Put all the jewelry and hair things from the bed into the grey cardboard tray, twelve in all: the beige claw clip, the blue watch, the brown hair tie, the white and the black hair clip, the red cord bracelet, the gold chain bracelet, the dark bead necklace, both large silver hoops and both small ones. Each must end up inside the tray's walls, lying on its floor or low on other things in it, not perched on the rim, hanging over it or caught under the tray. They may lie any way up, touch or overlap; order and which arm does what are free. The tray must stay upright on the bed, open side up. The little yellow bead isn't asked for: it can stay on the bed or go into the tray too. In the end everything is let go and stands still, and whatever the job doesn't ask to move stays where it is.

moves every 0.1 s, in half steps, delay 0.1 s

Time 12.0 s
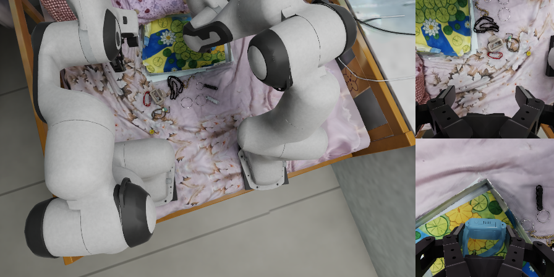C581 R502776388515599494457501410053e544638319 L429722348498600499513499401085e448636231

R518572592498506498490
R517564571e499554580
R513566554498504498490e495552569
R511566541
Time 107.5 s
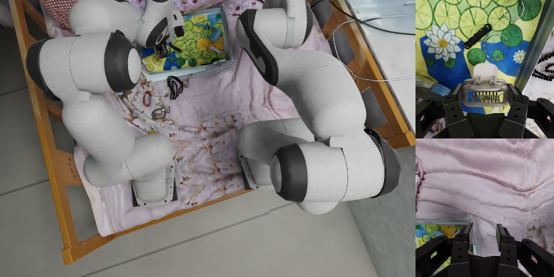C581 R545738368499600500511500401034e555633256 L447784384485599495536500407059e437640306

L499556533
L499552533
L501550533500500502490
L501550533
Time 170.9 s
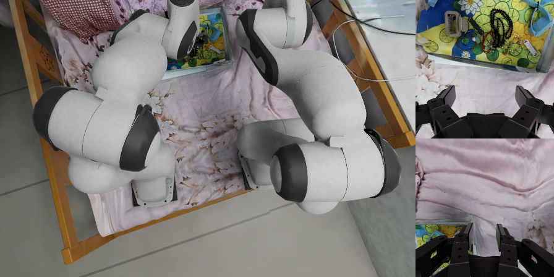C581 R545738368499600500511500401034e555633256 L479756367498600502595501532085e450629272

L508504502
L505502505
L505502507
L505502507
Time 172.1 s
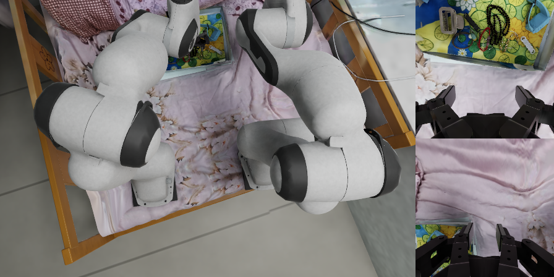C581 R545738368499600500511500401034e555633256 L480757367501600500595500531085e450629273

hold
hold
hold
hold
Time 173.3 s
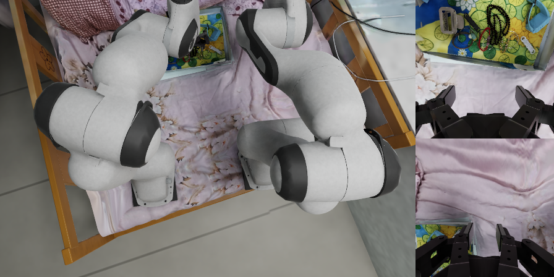C581 R545738368499600500511500401034e555633256 L480757367501600500595500531085e450629273

done
